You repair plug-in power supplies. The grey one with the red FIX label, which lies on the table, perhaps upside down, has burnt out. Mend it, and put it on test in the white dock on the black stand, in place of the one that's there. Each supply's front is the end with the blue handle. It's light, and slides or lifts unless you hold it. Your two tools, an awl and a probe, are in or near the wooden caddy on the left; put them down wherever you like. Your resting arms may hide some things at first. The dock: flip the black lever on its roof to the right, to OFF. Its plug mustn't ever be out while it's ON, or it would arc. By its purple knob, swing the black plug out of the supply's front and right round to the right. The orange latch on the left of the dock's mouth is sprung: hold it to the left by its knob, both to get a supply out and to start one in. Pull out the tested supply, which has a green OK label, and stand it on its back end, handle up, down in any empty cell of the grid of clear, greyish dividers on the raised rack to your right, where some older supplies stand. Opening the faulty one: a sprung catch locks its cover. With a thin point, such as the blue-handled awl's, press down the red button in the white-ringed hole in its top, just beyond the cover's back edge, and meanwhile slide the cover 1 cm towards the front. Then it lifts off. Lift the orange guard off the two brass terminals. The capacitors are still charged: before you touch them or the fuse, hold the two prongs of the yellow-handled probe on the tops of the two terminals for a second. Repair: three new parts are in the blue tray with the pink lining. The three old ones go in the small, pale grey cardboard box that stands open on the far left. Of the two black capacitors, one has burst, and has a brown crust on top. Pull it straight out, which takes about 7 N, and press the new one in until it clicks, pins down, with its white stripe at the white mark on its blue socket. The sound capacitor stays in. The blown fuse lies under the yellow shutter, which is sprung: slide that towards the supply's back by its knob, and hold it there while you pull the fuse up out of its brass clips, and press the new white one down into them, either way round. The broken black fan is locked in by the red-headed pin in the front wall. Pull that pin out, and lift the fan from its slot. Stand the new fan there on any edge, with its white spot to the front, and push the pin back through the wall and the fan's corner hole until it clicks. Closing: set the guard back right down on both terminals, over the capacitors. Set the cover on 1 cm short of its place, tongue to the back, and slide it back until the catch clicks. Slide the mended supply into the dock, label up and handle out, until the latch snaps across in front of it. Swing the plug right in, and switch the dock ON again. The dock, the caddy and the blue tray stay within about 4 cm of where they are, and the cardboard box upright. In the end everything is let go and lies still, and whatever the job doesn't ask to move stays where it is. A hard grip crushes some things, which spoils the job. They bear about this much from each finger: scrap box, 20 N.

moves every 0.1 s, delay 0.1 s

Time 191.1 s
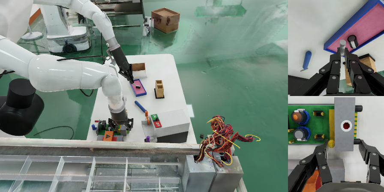C539 R473707431504597526600497497054e425585387 L480699524540587473558499582008e396583574

L494498465501513501493
L493499466501512501493
L495497464500512500493
L493498464500513500493
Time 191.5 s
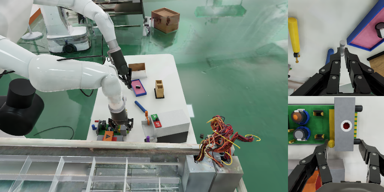C539 R473707431504597526600497497054e425585387 L477699510533589467572499569008e402584570

L494498465500513500493
L494498466500512500493
L494498465499512500493
L494498466499512501493
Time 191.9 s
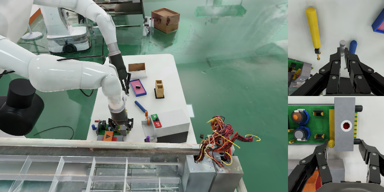C539 R473707431504597526600497497054e425585387 L473699496525589462584499554008e408585565

L494499467499512501493
L494498464498513500493
L493498466498512500493
L494498465498512499493
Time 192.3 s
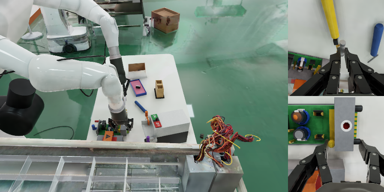C539 R473707431504597526600497497054e425585387 L469699482516588456593501536008e414587558

L494498464498513499493
L494497465498512499493
L495497465497511499493
L494498464497512499493
